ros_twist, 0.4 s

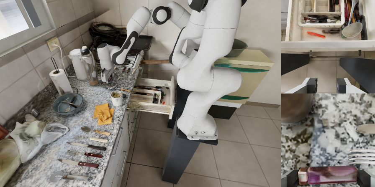R 639 -19 20, -3 0 -100, 6 -100 -1, 76. L 38 -56 34, 14 1 -99, 5 -100 0, 26. Camera 169 837 694, 17 -73 -67, -97 -23 0

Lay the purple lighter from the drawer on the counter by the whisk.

right_twist: {linear: {x: 0.001, y: 0.005, z: 0.003}, angular: {x: 0.00, y: 0.00, z: 0.00}}
right_gripper: {position: 0.072}
left_twist: {linear: {x: 0.001, y: 0.001, z: 0.002}, angular: {x: 0.00, y: 0.00, z: 0.00}}
left_gripper: {position: 0.026}
